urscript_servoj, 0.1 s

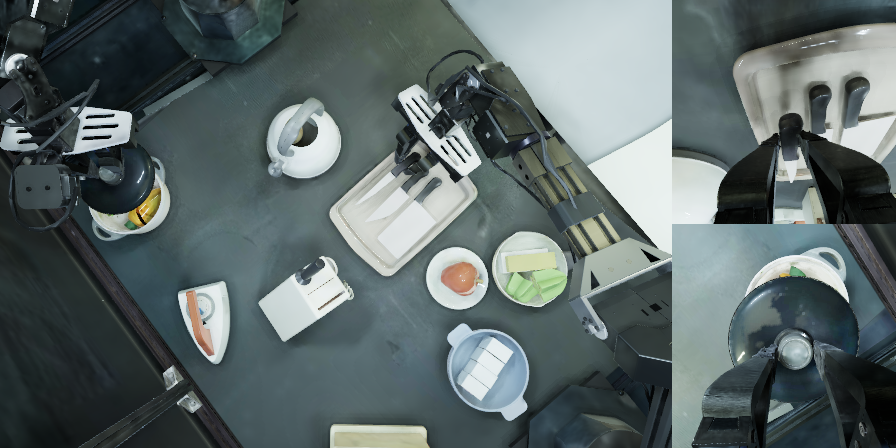R joints -67 -9 31 11 53 -36, 301 -301 131, 17 24 -95, 82 -58 0, 26. L joints -15 46 -32 20 81 70, -62 -61 36, 36 0 -93, 1 100 0, 11. Camera 148 21 766, -8 -10 -99, -78 62 0
servoj([-1.1753, -0.1591, 0.5444, 0.1993, 0.9208, -0.6293]) # right
rq_move(143) # right
servoj([-0.2668, 0.8034, -0.5539, 0.3498, 1.4178, 1.2296]) # left
rq_move(206) # left

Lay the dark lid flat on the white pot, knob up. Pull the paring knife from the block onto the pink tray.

servoj([-1.1696, -0.0905, 0.5402, 0.2083, 0.8384, -0.6226]) # right
rq_move(255) # right
servoj([-0.2715, 0.8179, -0.5352, 0.3621, 1.3880, 1.2178]) # left
rq_move(255) # left
